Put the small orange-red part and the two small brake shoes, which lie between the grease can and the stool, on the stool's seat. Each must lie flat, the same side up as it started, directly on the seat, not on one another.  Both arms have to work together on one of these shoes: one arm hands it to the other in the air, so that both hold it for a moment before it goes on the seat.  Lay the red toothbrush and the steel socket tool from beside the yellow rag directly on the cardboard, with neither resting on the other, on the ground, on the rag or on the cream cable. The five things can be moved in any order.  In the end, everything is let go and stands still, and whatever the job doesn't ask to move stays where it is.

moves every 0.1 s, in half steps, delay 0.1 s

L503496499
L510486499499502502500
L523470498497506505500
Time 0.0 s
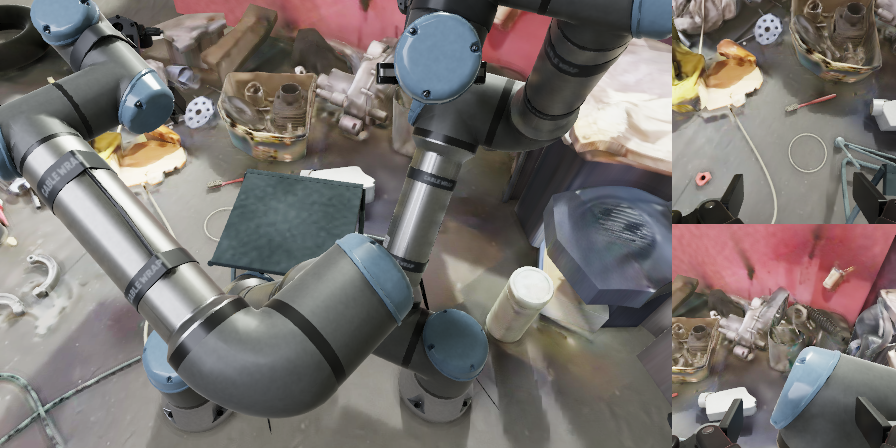C551 R538604408517558580599489487088 L418645428499589545600499504087

L541450495495510508500
L557428491494514513500
L575406485493516515500
L590384476493520519500
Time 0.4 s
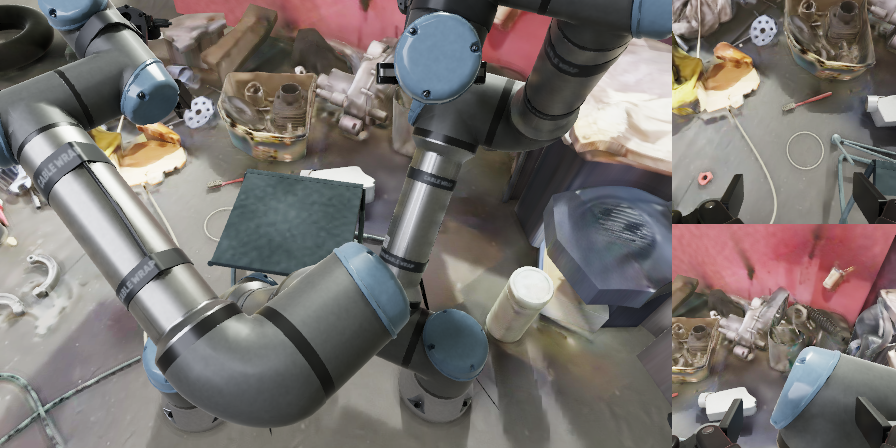C551 R538604408517558580599489487088 L423639427497590544600503500087

L606362467495524523500
L617344453496526526500
L624328438498528529500
L628312419502530532500
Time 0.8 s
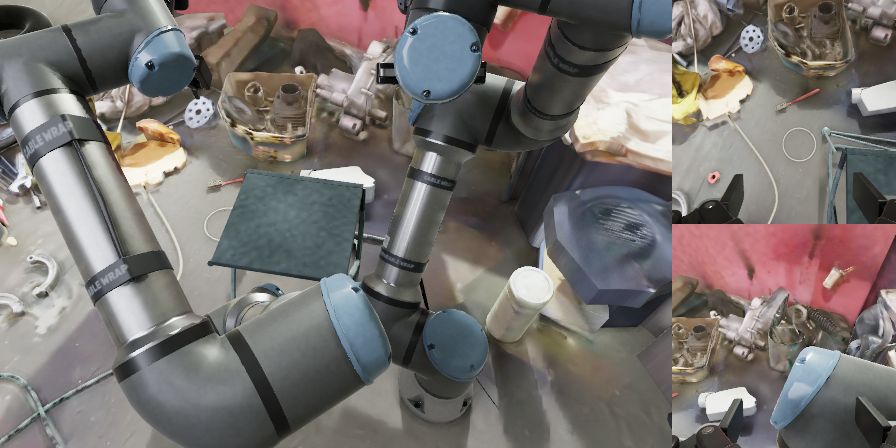C551 R538604408517558580599489487088 L435624424493590542599511491087

L628300401505532534500
L596344418505524526500
L589338402509526527500
L584330385515526526500
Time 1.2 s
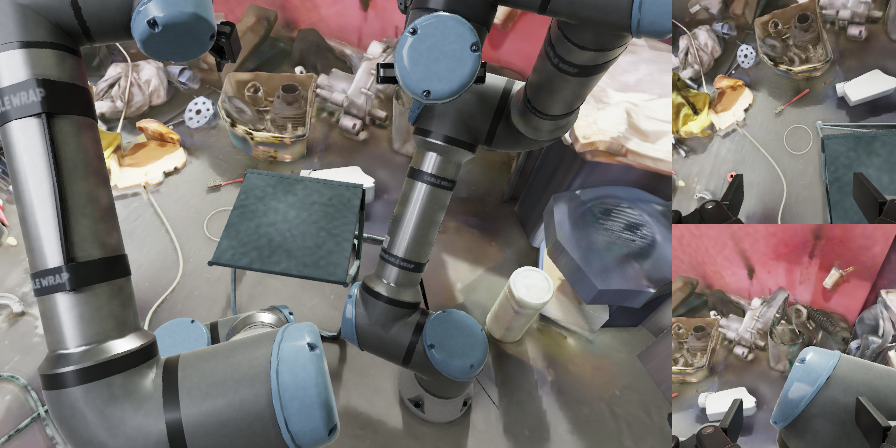C551 R538604408517558580599489487088 L449602414487589544595524479087

L578310360520530529500
L558346385517524522500
L545338370521526520500
L528332357526526519500
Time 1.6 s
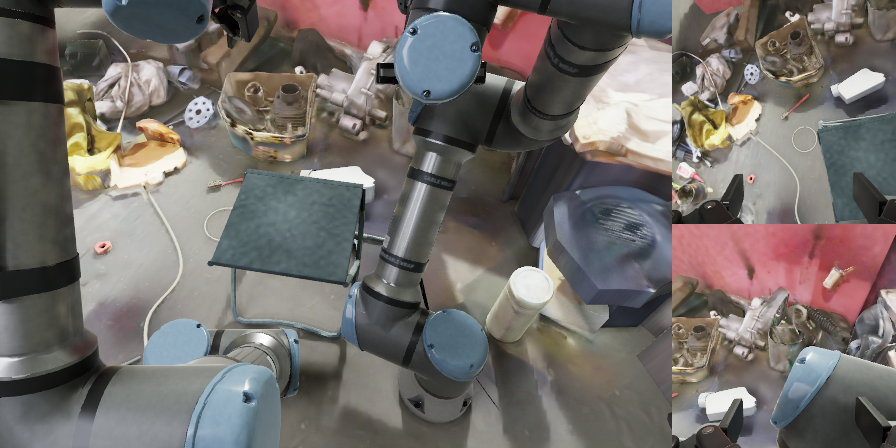C551 R538604408517558580599489487088 L459581400483584551589536471087

L512318338531530519500
L490308324537532516500
L481352363529526511500
L460356367531526507500
